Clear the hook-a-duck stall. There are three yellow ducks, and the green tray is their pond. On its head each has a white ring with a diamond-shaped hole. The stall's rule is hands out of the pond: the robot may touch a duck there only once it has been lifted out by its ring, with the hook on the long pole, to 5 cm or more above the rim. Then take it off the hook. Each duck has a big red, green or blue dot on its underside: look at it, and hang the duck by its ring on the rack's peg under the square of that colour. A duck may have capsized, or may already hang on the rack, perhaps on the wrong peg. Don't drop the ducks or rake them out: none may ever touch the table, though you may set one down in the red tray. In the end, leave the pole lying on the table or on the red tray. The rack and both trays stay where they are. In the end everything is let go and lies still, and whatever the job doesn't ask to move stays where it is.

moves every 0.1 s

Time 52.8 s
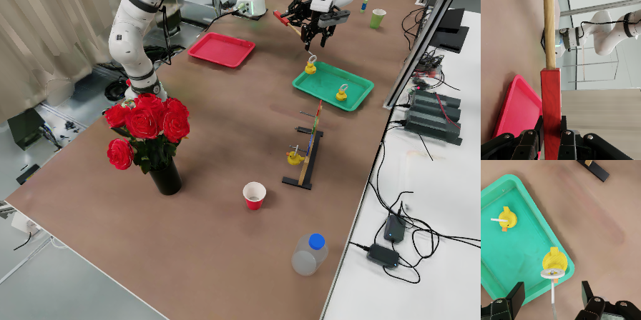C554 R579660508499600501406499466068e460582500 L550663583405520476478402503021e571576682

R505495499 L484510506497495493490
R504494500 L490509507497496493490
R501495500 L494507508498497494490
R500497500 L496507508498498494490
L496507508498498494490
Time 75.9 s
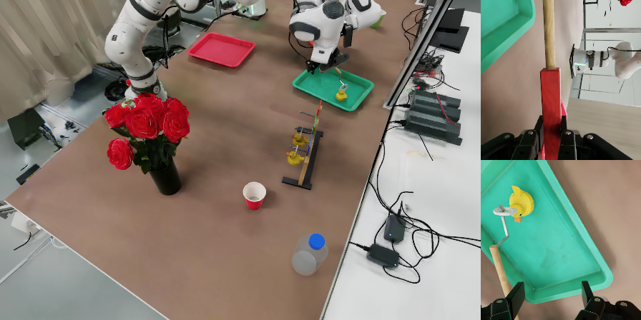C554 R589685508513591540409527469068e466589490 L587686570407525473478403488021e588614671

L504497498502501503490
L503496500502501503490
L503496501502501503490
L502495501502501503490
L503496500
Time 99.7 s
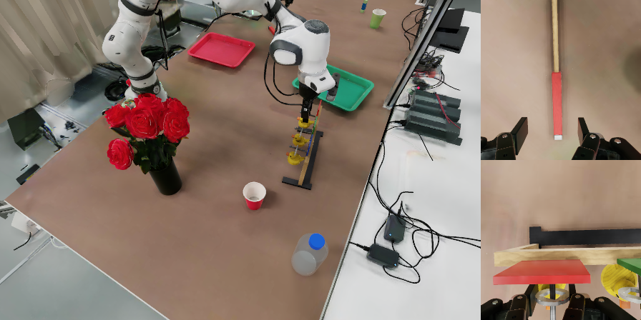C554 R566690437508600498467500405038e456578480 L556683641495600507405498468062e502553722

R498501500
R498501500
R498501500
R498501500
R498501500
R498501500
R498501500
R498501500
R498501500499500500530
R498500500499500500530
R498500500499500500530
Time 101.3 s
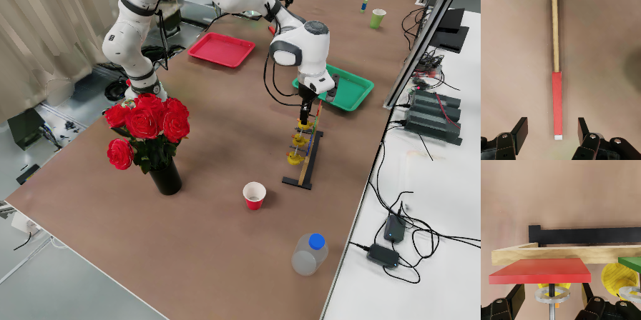C554 R565691437508600498467500405068e457578480 L556683641496600507405498468062e502553721

R489457503
R481449506
R474449508
R469452510
R470462510
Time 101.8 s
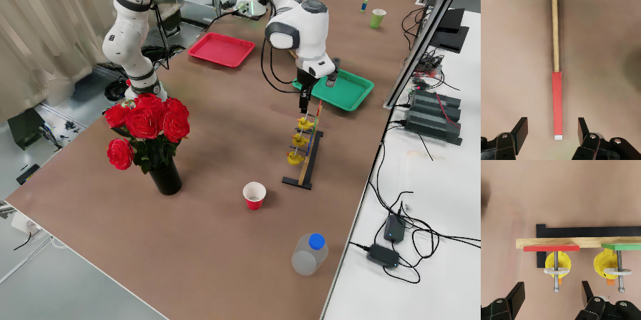C554 R563676438510599498468501405068e450571481 L556683641496600507405498468062e502553721

R472470509
R478481506
R484489504
R489494503
R492495502
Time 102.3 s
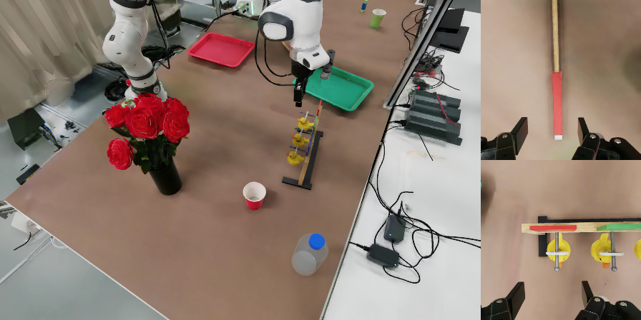C554 R557670440509600498468501405068e444566482 L556683641496600507405498468062e502553721

R494495502
R496495501
R498496500
R499498499
hold
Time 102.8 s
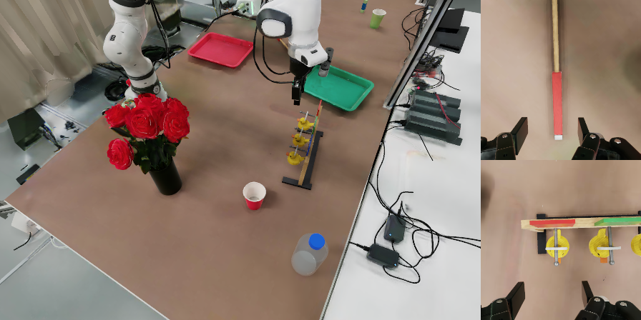C554 R555668441509600497467500405068e442565483 L556683641496600507405498468062e502553721

hold
hold
hold
hold
hold
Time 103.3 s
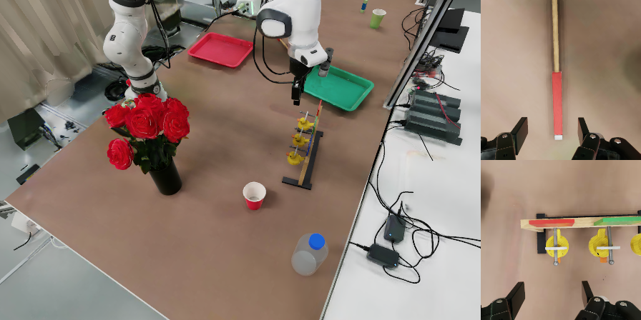C554 R555668440509600497467500406068e442565483 L556683641496600507405498468062e502553721

hold
hold
hold
hold
hold
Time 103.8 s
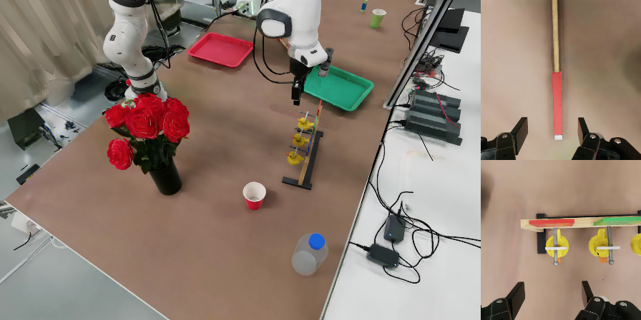C554 R555668440509600497467500406068e442565483 L556683641496600507405498468062e502553721

hold
hold
hold
hold
hold
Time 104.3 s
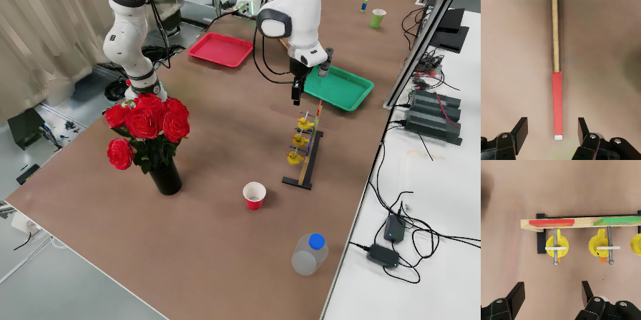C554 R555668440509600497467500406068e442565483 L556683641496600507405498468062e502553721

done
